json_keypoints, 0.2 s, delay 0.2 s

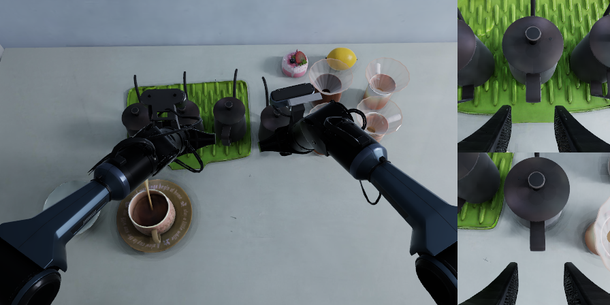R 390 -76 138, 39 13 -91, 29 -96 -1, 36. L 388 161 145, 55 4 -83, 6 -100 0, 36. Camera -1 6 862, 44 6 -90, 5 -100 -4
{"right": {"points": [343.2, -90.7, 247.8, 381.7, -48.6, 138.5, 397.8, -102.7, 138.0]}, "left": {"points": [321.5, 156.9, 244.6, 389.8, 133.2, 144.8, 386.3, 189.0, 144.9]}}

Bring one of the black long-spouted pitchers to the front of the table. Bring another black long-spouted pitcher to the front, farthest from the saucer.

{"right": {"points": [352.9, -84.6, 236.4, 385.9, -45.3, 124.3, 402.3, -99.2, 124.4]}, "left": {"points": [331.0, 156.4, 234.4, 394.2, 133.0, 131.2, 390.4, 189.0, 131.5]}}
